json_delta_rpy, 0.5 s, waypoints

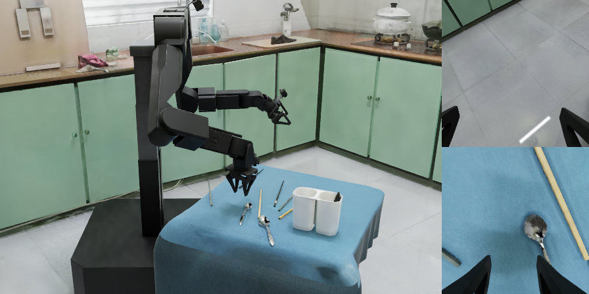R 362 -325 65, 0 4 -100, 79 -61 -2, 43. L 604 268 159, 82 9 -56, 0 -99 -15, 99. Base. Camera 262 -2027 856, 2 94 -34, 100 -2 0

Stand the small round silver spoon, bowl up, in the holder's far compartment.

{"right": {"position": {"x": 30.5, "y": -5.1, "z": 3.6}, "rotation": {"roll": -1.0, "pitch": -1.3, "yaw": 20.3}, "grip": 0.45}, "left": {"position": {"x": 0.0, "y": 0.0, "z": -0.2}}}
